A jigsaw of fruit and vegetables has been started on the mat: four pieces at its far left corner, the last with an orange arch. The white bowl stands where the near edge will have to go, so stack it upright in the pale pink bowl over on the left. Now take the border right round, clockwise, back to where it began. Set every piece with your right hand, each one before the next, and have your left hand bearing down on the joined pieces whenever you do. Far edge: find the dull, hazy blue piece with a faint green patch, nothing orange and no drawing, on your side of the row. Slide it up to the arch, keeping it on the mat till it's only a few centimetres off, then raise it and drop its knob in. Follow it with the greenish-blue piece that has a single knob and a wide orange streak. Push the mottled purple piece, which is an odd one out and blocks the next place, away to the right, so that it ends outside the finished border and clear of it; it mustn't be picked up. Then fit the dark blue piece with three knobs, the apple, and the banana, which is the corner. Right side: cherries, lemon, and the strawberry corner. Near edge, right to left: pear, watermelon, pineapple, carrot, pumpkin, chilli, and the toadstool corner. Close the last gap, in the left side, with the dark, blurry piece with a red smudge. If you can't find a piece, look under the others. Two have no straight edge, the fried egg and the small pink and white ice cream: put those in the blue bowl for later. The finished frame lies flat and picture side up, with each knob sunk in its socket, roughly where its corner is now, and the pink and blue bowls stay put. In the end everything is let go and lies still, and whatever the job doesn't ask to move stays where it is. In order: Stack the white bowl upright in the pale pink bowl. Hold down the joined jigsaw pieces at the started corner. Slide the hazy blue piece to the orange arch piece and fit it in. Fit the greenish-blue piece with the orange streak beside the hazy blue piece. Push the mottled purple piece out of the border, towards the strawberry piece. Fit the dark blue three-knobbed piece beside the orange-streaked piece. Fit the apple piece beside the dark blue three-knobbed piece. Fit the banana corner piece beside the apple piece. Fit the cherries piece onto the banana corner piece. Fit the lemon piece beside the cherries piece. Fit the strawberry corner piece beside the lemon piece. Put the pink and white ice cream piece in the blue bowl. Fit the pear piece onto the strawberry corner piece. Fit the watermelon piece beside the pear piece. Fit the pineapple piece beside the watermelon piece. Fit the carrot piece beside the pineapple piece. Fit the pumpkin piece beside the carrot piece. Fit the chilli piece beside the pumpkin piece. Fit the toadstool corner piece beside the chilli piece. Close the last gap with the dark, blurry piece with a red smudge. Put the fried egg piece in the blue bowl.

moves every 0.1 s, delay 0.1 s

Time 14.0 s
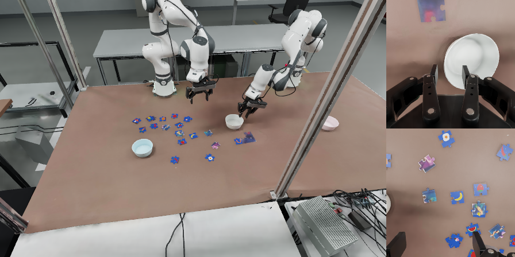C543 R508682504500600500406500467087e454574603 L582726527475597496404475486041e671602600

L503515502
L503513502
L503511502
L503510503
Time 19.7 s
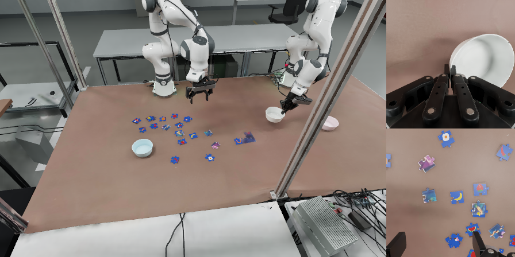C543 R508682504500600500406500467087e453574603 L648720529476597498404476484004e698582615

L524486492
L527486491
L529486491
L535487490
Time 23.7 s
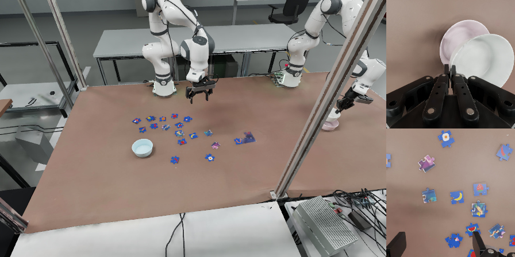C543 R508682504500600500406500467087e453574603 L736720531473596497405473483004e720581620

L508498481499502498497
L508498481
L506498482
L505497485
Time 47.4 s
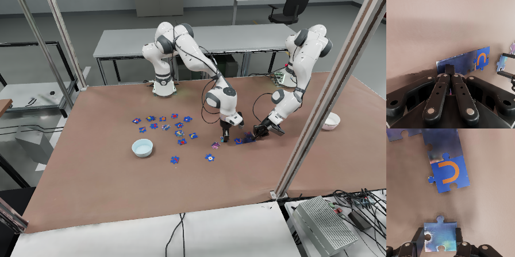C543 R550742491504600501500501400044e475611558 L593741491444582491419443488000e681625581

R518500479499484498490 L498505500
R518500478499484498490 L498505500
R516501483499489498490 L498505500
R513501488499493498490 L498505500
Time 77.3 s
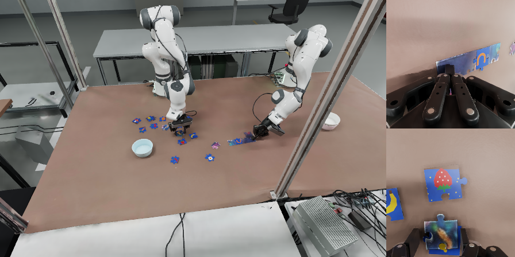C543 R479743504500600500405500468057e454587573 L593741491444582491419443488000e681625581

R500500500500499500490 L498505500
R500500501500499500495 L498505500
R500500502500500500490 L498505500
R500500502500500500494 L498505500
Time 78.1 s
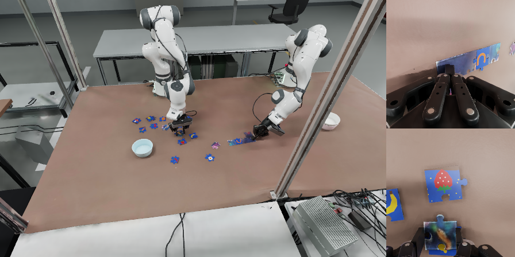C543 R479743503500600500405500468044e454587573 L593741491444582491419443488000e681625581

R500500502 L498505500
L498505500
L498505500
L498505500
L498505500
L498505500
R505491500500496500490 L498505500
R511481498500493500490 L498505500
R524478494500486500490 L498505500
R536476490500480500490 L498505500
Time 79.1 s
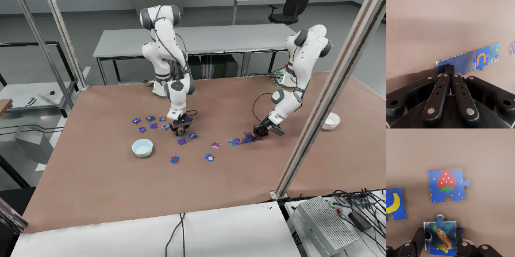C543 R481742503500600499407500463044e455587573 L593741491444582491419443488000e681625581

R544480486501476501490 L498505500
R547485484501475501490 L498505500
R547491482502474501490 L498505500
R546496481502474501490 L498505500
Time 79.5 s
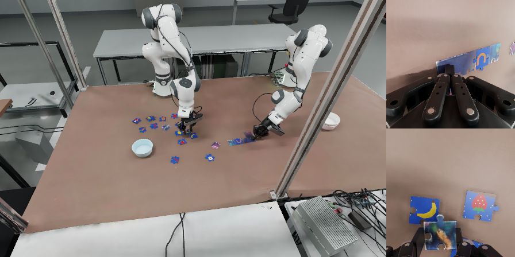C543 R493737501500600498419499442044e457587574 L593741491444582491419443488000e681625581

R546501479502474501490 L498505500
R547503478502474500490 L498505500
R547503478503474500490 L498505500
R548503477503474500490 L498505500
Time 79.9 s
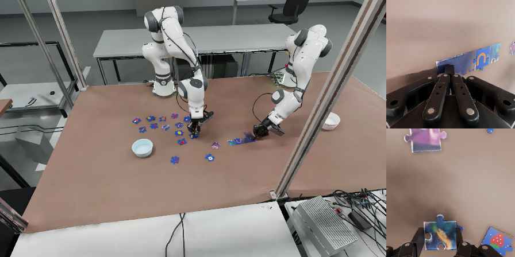C543 R506736498500600498439499421044e460590571 L593741491444582491419443488000e681625581

R548502477502474501490 L498505500
R549501477502474501490 L498505500
R549501478502474501490 L498505500
R550501478502474500490 L498505500
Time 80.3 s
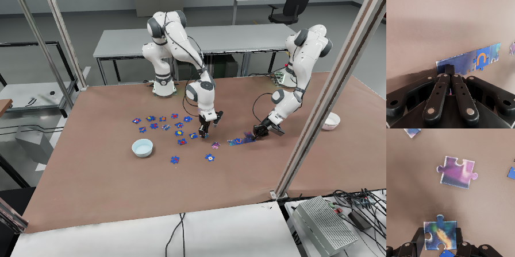C543 R520736494500600499463499407044e464595566 L593741491444582491419443488000e681625581

R549501477502474500490 L498505500
R549501477502475500490 L498505500
R546502478502476501490 L498505500
R542502479502479501490 L498505500
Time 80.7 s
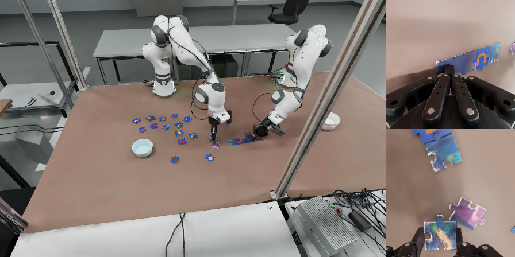C543 R533737490500600499491499400044e468601562 L593741491444582491419443488000e681625581

R536503481502483500490 L498505500
R529504483502487500490 L498505500
R523505485502489500490 L498505500
R518504487502491500490 L498505500
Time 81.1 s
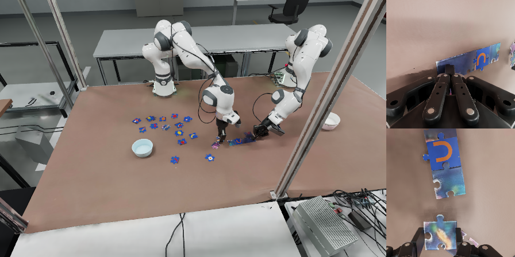C543 R542738487500600499508499400044e472607559 L593741491444582491419443488000e681625581

R516503489502493500490 L498505500
R514502490502495500490 L498505500
R513501491502496501490 L498505500
R513501492502496501490 L498505500
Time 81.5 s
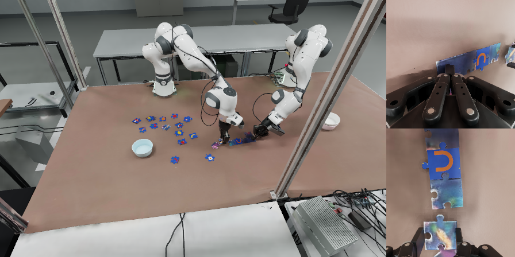C543 R547740485501600499518499402044e474612557 L593741491444582491419443488000e681625581

R513501492502496500490 L498505500
R511501492502497500490 L498505500
R508500493 L498505500
R505499493 L498505500
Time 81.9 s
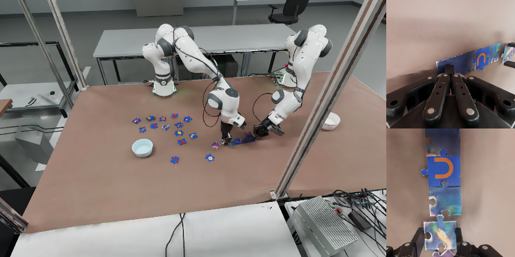C543 R549741484500600499522499402044e475614556 L593741491444582491419443488000e681625581

R504497494 L498505500
R504497495 L498505500
R504497495 L498505500
R503498496 L498505500
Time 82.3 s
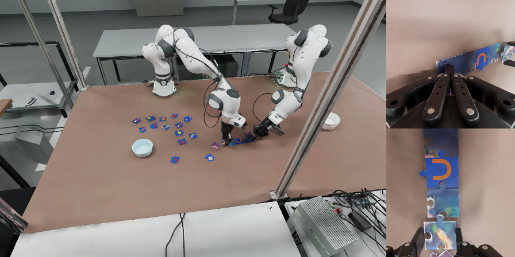C543 R550741483500600500522500403044e476615555 L593741491444582491419443488000e681625581

R501500498 L498505500
L498505500
L498505500
L498505500
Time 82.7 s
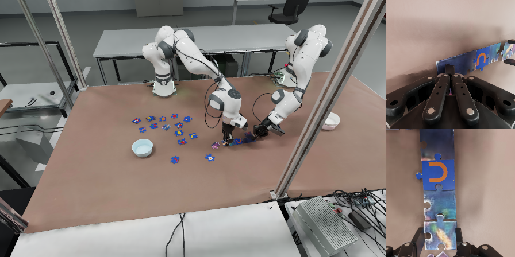C543 R551741482500600501522501402044e476616555 L593741491444582491419443488000e681625581

L498505500
L498505500
L498505500
L498505500
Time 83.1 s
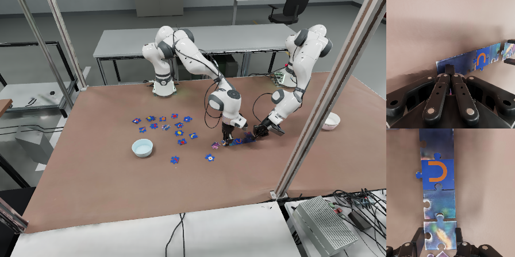C543 R551741482500600501522501402044e476617555 L593741491444582491419443488000e681625581

L498505500
L498505500
L498505500
L498505500
L498505500
L498505500
L498505500
L498505500
L498505500
L498505500
L498505500
L498505500
L498505500
R499500500 L498505500
R499502500 L498505500
R499504500 L498505500
R500505499 L498505500
R500504498 L498505500
R501504497 L498505500
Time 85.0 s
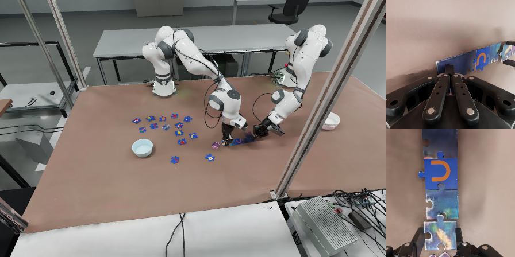C543 R550741483500600501523501403044e476616555 L593741491444582491419443488000e681625581

R501503497 L498505500
R501503497 L498505500
R501503497 L498505500
R501503497 L498505500
R501503497 L498505500
R501503497 L498505500
R501503498 L498505500
R501503498 L498505500
R502503499 L498505500
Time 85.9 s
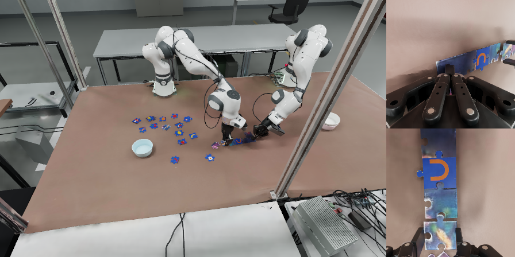C543 R550742483500600501522501403044e476617555 L593741491444582491419443488000e681625581

R502502500 L498505500
R501501500 L498505500
R501500499 L498505500
L498505500
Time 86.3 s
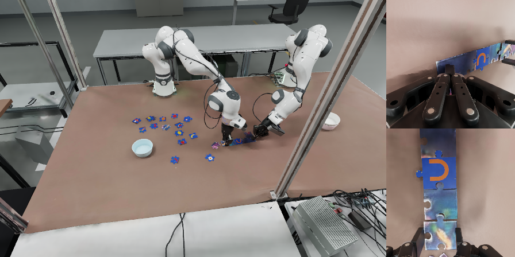C543 R550742482500600501522501403044e476617554 L593741491444582491419443488000e681625581

L498505500
L498505500
L498505500
L498505500
L498505500
L498505500
L498505500
L498505500
L498505500
L498505500
L498505500
L498505500
L498505500
L498505500
R500501501 L498505500
L498505500
L498505500
L498505500
L498505500
L498505500
L498505500
L498505500
L498505500
L498505500
R500500500500500500514 L498505500
R500500500500500500508 L498505500
R500500500500500500508 L498505500
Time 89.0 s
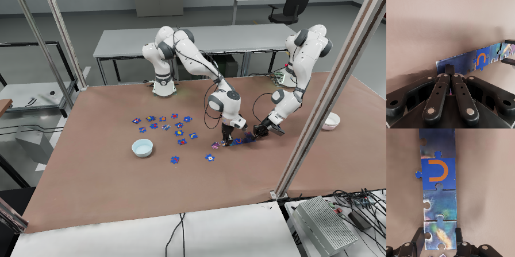C543 R550742482500600501522501403047e476617554 L593741491444582491419443488000e681625581

L498505500
L498505500
L498505500
L498505500
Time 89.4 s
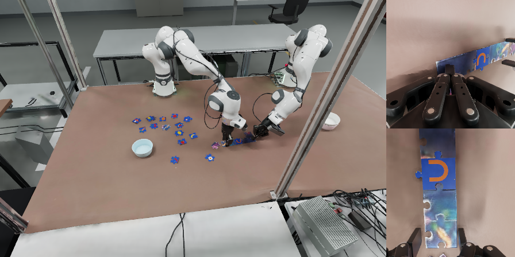C543 R550742482500600501522501403052e476617554 L593741491444582491419443488000e681625581

L498505500
L498505500
L498505500
R498494499500500497495 L498505500
R496489499501500494495 L498505500
R492489499502500489488 L498505500
R490490500503500486492 L498505500
R488491505504500484493 L498505500
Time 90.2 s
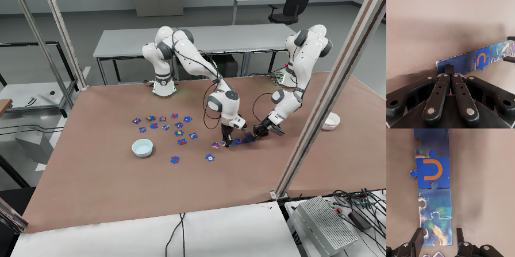C543 R550741480504600500521499402043e474617554 L593741491444582491419443488000e681625581

R487492508505499484495 L498505500
R488492511505499485495 L498505500
R491491513503498488495 L498505500
R494491513502498490500 L498505500
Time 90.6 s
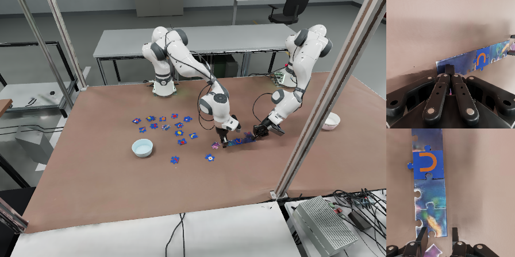C543 R547742478516599503519500402035e466616551 L593741491444582491419443488000e681625581

R496491514502498491500 L498505500
R498491514502498493500 L498505500
R498490513502498494500 L498505500
R498490512501498495500 L498505500
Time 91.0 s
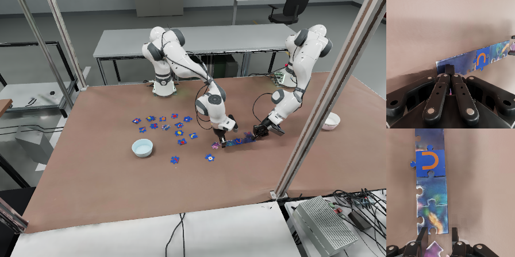C543 R546742478522598504519500402034e462616550 L593741491444582491419443488000e681625581

R498491512501498496500 L498505500
R498491512501498496500 L498505500
R496493512501498498500 L498505500
R495496511 L498505500
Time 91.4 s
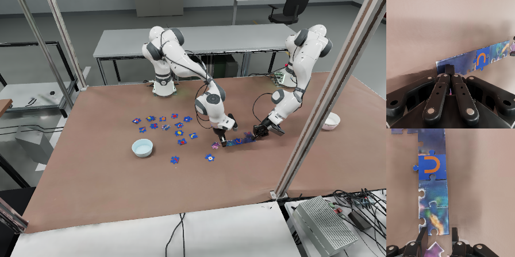C543 R546740479524597505520500402034e461615550 L593741491444582491419443488000e681625581

R496500509 L498505500
R499502506 L498505500
R501503503 L498505500
R502502500 L498505500
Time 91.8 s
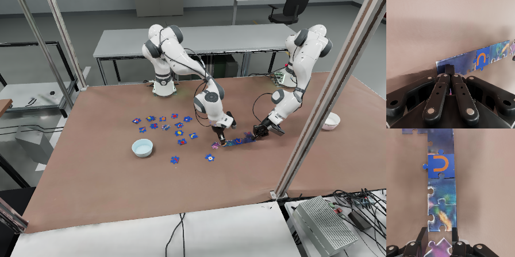C543 R545739482525597506521500402034e460612551 L593741491444582491419443488000e681625581

R502502498 L498505500
R502501497 L498505500
R502501497 L498505500
R502501497 L498505500
R502501497 L498505500
R502501497 L498505500
R502501497 L498505500
R502501497 L498505500
R502501497 L498505500
R502502498 L498505500
R501502499 L498505500
